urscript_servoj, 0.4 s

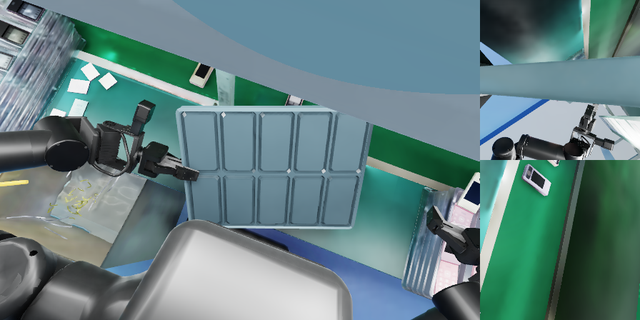R joints 13 -13 -34 -146 29 73 78, 356 -406 262, 77 21 -60, 26 -96 0, 107. L joints 113 88 65 -125 89 8 -45, 226 172 210, 6 -98 -21, -56 -21 80, 16. Camera 162 23 850, 20 8 -98, 36 -93 0
servoj([0.2298, -0.2314, -0.6021, -2.5397, 0.5110, 1.2708, 1.3628]) # right
rq_move(0) # right
servoj([1.9738, 1.5353, 1.1319, -2.1780, 1.5545, 0.1327, -0.7806]) # left
rq_move(216) # left

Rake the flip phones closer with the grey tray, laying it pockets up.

servoj([2.7680, 1.4165, 1.8989, -2.2108, 1.6077, 0.0766, -0.6183]) # left
rq_move(255) # left
